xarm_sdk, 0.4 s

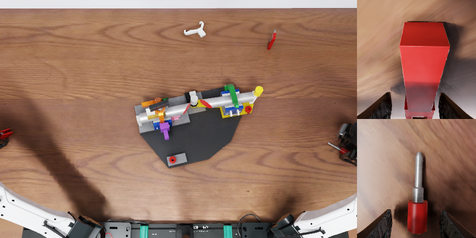R 238 -493 17, 16 24 -96, 81 -58 -1, 44. L 276 576 16, 35 -32 -88, 65 76 -1, 43. Camera 41 24 908, 32 0 -95, 0 -100 0
right.set_servo_cartesian([238.0, -493.0, 17.0, -179.5, -16.5, 54.1])
right.set_gripper_position(394)
left.set_servo_cartesian([275.9, 576.2, 16.0, -179.3, 28.1, 139.5])
left.set_gripper_position(388)

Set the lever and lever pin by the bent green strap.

right.set_servo_cartesian([237.9, -493.0, 16.9, -179.5, -16.6, 54.2])
right.set_gripper_position(397)
left.set_servo_cartesian([277.6, 579.3, 19.6, -180.2, 27.9, 139.2])
left.set_gripper_position(397)
